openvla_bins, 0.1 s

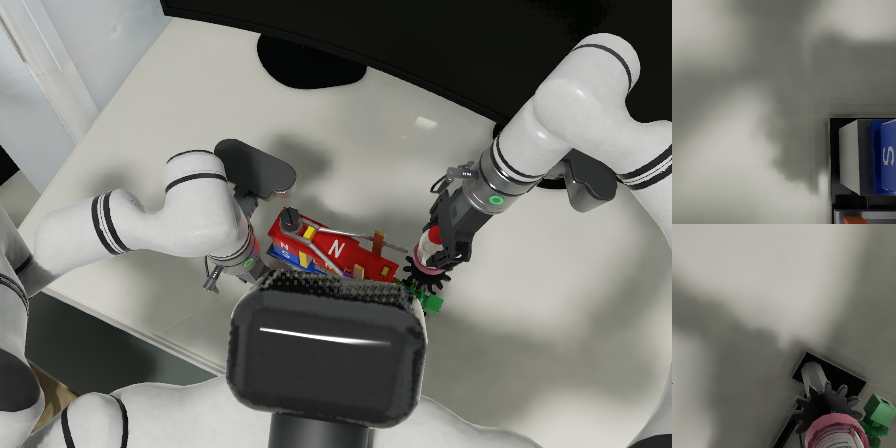R 119 24 853, -26 42 87, 4 90 -42, 35. L -107 76 957, 6 31 95, 89 42 -20, 28. Camera 981, 0 -42 -91

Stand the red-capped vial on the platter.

128 128 128 128 128 128 0 128 128 128 128 128 128 117
